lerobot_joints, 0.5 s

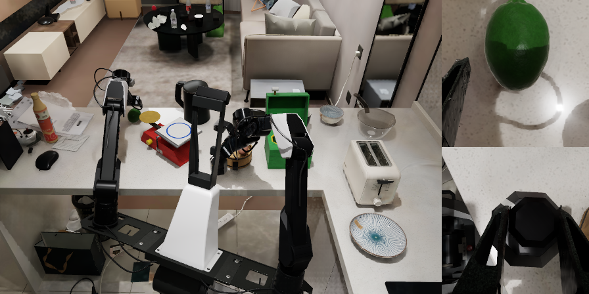R joints 49 107 -85 16 12 -38, 313 41 144, 7 70 -71, 99 -12 -2, 30. L joints 33 122 -117 29 -18 5, 518 583 97, 56 16 -81, 28 -96 0, 84. Camera -623 -373 1003, 71 31 -63, 39 -92 -1
{"right_j1.pos": 49.0, "right_j2.pos": 106.5, "right_j3.pos": -84.6, "right_j4.pos": 16.2, "right_j5.pos": 12.3, "right_j6.pos": -37.6, "right_grip.pos": 30, "left_j1.pos": 32.9, "left_j2.pos": 122.4, "left_j3.pos": -117.4, "left_j4.pos": 29.3, "left_j5.pos": -17.7, "left_j6.pos": 4.7, "left_grip.pos": 83}

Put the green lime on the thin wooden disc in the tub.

{"right_j1.pos": 43.7, "right_j2.pos": 99.2, "right_j3.pos": -84.5, "right_j4.pos": 15.9, "right_j5.pos": 8.9, "right_j6.pos": -30.5, "right_grip.pos": 0, "left_j1.pos": 33.1, "left_j2.pos": 125.3, "left_j3.pos": -122.3, "left_j4.pos": 31.6, "left_j5.pos": -17.5, "left_j6.pos": 4.3, "left_grip.pos": 84}
